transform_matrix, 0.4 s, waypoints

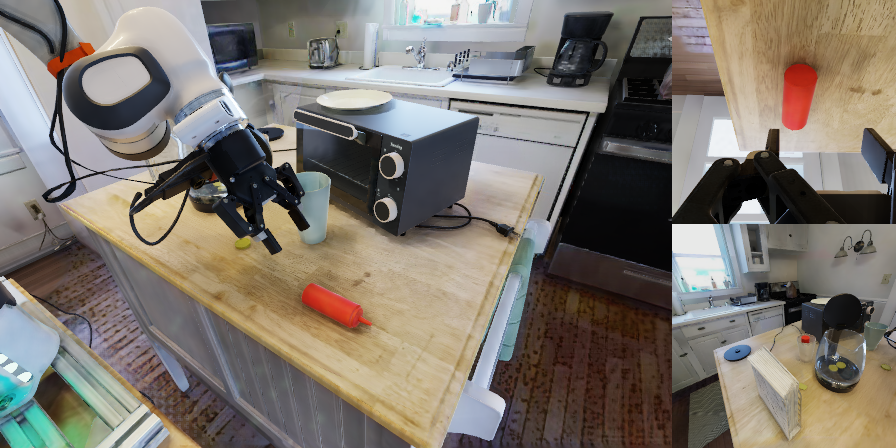R 329 -279 113, 0 -59 -81, 100 -1 1, 64. Camera 33 -565 399, 69 47 -55, 54 -84 -4
matrix: 0.010 1.000 0.004 0.329 0.808 -0.005 -0.589 -0.279 -0.589 0.009 -0.808 0.113; gripper: 0.064

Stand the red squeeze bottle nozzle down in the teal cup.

matrix: 0.036 0.999 -0.024 0.323 0.845 -0.043 -0.533 -0.284 -0.534 -0.001 -0.846 0.077
